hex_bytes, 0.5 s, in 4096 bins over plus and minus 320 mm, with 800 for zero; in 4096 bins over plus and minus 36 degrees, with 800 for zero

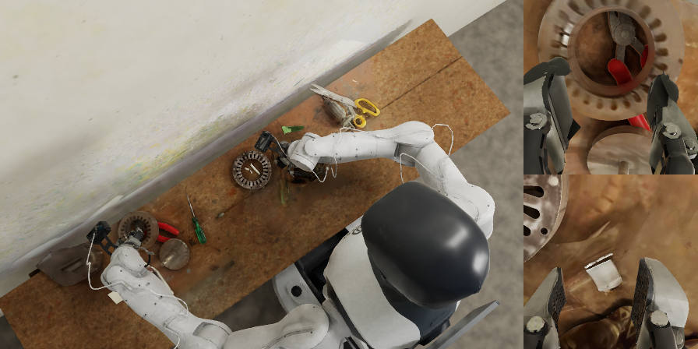R 70 1418 302, -31 94 17, 48 1 87, 49. L -426 1350 14, -20 90 39, 65 -17 74, 52. Camera 1456, 0 99 16, 100 0 0

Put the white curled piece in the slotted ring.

8018018008007FF8019528376D68907E08067B18ED
